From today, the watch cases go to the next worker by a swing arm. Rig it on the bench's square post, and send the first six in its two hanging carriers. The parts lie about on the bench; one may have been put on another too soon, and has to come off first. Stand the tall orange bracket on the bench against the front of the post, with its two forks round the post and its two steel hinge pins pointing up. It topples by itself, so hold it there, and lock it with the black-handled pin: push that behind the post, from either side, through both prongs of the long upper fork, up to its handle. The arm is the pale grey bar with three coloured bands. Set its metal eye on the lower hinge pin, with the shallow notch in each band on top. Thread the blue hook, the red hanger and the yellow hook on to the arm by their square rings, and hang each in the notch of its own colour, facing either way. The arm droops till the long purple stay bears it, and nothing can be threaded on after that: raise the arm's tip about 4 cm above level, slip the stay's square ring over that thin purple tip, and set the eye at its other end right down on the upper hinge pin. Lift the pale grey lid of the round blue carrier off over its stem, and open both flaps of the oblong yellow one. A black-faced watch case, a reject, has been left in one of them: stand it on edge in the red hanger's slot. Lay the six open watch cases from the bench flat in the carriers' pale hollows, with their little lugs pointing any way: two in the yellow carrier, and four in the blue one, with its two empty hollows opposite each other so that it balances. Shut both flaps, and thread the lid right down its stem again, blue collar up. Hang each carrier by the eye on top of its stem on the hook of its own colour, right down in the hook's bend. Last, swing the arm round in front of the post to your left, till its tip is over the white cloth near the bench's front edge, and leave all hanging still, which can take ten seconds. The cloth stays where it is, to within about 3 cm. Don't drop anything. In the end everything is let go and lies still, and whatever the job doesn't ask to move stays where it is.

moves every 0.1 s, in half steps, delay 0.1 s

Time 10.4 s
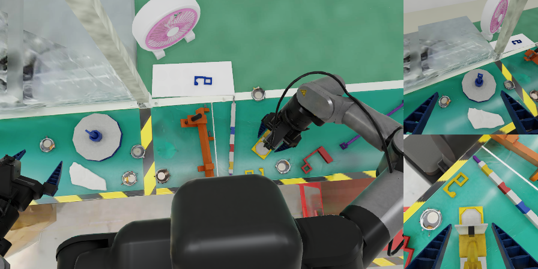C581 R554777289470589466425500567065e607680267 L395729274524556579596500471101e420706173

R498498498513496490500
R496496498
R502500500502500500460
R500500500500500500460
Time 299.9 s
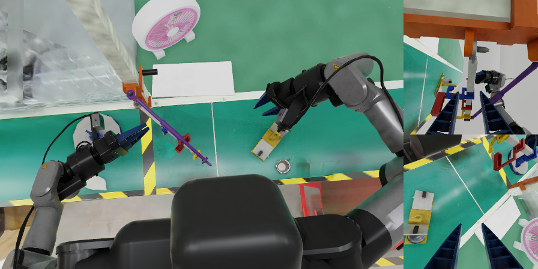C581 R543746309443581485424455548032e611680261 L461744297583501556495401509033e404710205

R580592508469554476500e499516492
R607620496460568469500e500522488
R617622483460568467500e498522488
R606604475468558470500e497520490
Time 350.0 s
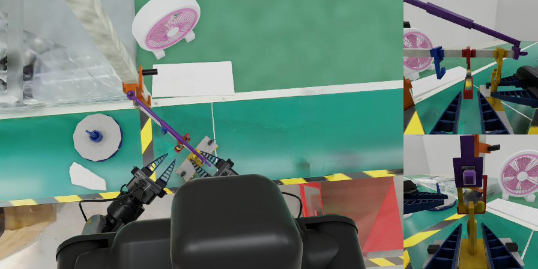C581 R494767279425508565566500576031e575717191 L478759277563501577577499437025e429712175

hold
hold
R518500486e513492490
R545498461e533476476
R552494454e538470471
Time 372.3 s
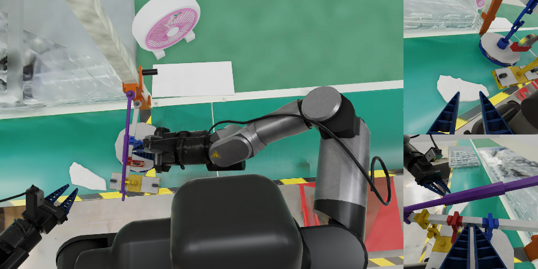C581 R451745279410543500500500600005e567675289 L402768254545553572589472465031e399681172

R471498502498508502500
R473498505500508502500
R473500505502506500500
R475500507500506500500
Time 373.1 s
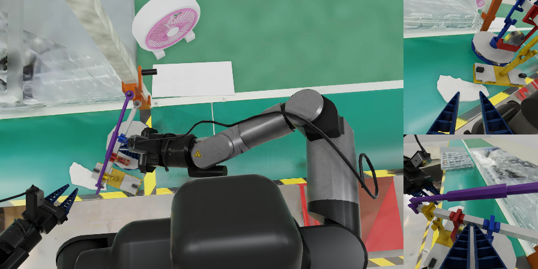C581 R442745281410543507508500600005e559678288 L402768254545553572589472465031e399681172

R485498506502504500500
R485500508e495514495
R487500506500504500500e497518494
R489498507498506502500
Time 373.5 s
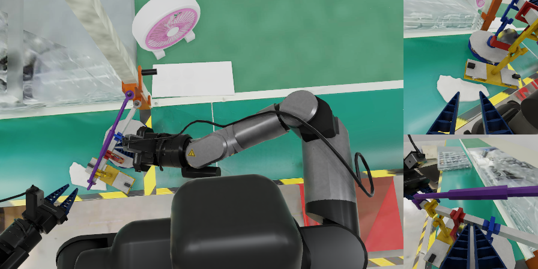C581 R439745282410543510510499599005e556679288 L402768254545553572589472465031e399681172

R489498505
R489500505
R491500505498504500500
R491498505
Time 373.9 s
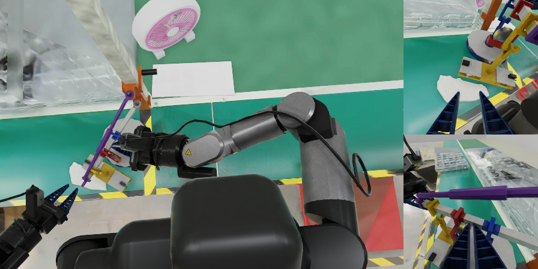C581 R437745283410543512513500599005e555680288 L402768254545553572589472465031e399681172

R491498505
R493500505e503514494
R496500503500502500500e505516495
R496500503
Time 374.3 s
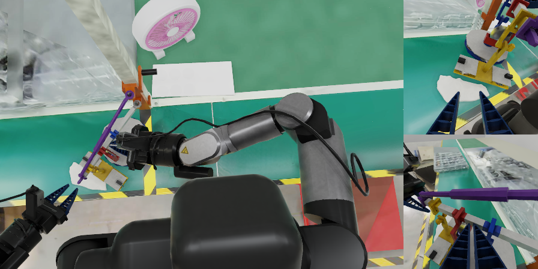C581 R435745284410543512513499599005e554681287 L402768254545553572589472465031e399681172

R495500505500504502500
R493498505
R493500505
R493498505
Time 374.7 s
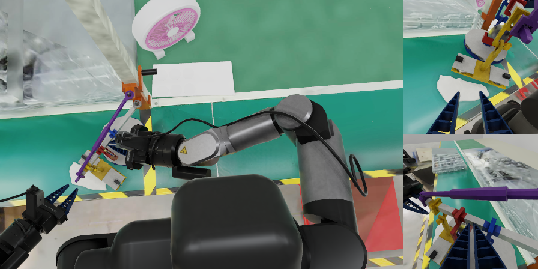C581 R434745285410542514515500599005e554683287 L402768254545553572589472465031e399681172

R493498505500504500500
R493498505
R494500503
hold
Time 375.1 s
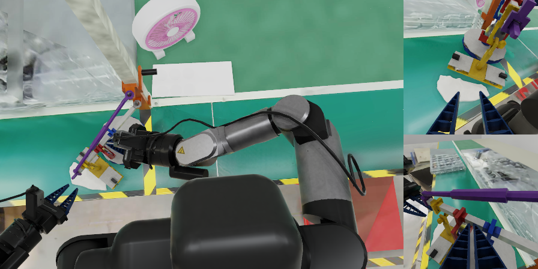C581 R433745285411542515516500599005e553683287 L402768254545553572589472465031e399681172

hold
hold
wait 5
R514494498e514492504
R545480494e541480509
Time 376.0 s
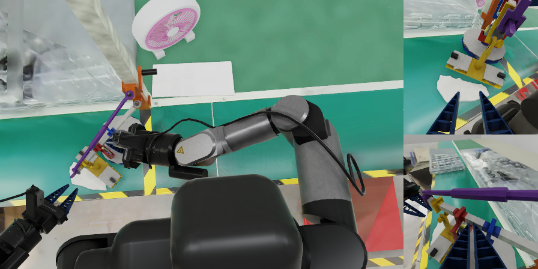C581 R433745285411542515517500599005e554682287 L402768254545553572589472465031e399681172

R571470493e565470512
R561472494e557472509
R531486496e528486504
R508498499
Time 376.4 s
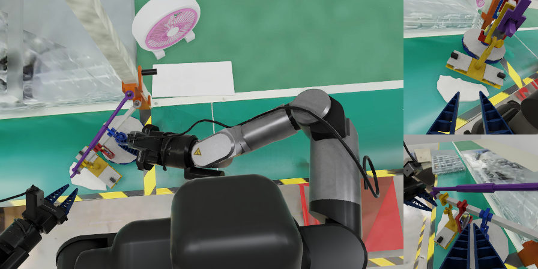C581 R443740284411542515517500599005e562678288 L402768254545553572589472465031e399681172

R504502501
hold
hold
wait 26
R506496499500500500540
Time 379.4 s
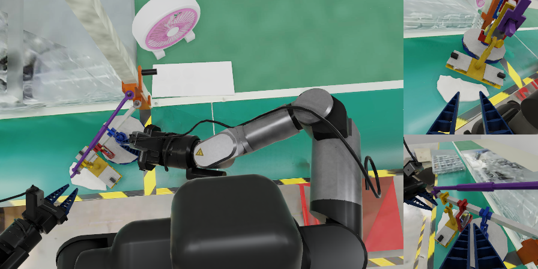C581 R444740284411542515517500599005e563678288 L402768254545553572589472465031e399681172

R512494498500500500540
R514492498500500500531
R514492500500500500512
R512492500
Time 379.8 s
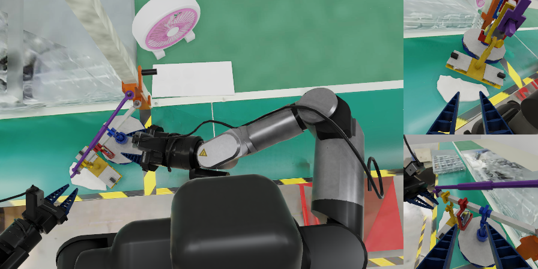C581 R446738283411542515517500599048e565677289 L402768254545553572589472465031e399681172

R510494499
R508494499e517508496
R508496499e517510494
R508494499
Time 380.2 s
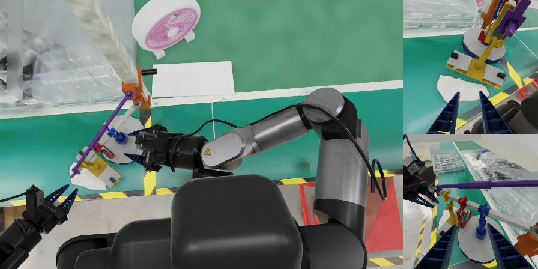C581 R449738283411542515517499599050e568677288 L402768254545553572589472465031e399681172

R506494499
R504496499
R504496499
R504496499
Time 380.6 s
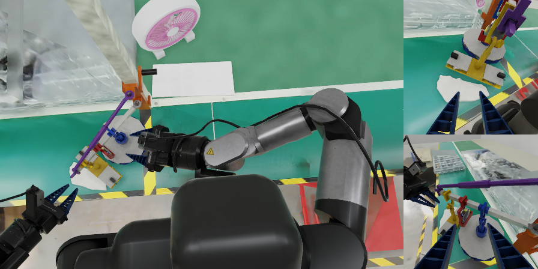C581 R450737283411542515517500599050e570677288 L402768254545553572589472465031e399681172

R506496499
R506494499
R506496501e513508496
R506496499e513510494
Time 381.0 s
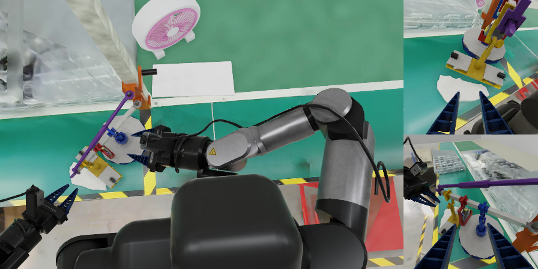C581 R451736283411542515517499599050e571676288 L402768254545553572589472465031e399681172

R506496499
R504496499
R504494499
R502496498
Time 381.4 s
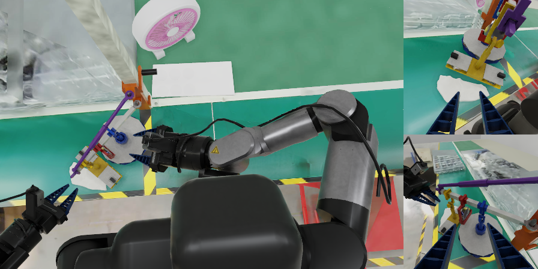C581 R453736282411542515517500599050e573677287 L402768254545553572589472465031e399681172

hold
hold
hold
hold
